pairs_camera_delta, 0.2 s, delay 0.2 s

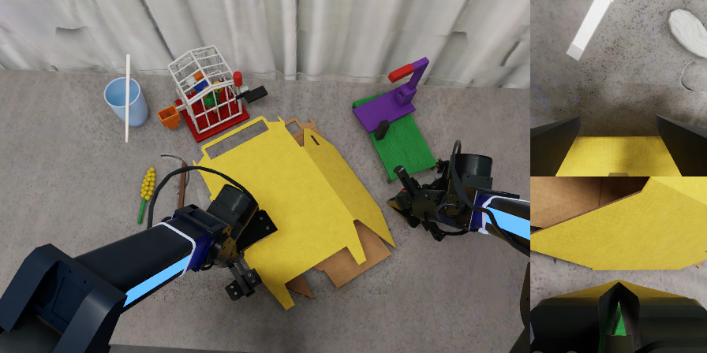R 255 52 841, -41 -1 91, -55 -80 -25, 0. L -68 155 789, 8 31 95, -54 -79 30, 84. Camera 873, -2 -39 -92

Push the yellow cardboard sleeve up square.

R: position x=-3 y=-1 z=+33 rotation rx=-9.5 ry=-6.4 rz=+4.5 | L: position x=+0 y=+9 z=+5 rotation rx=-3.2 ry=-0.6 rz=+2.8
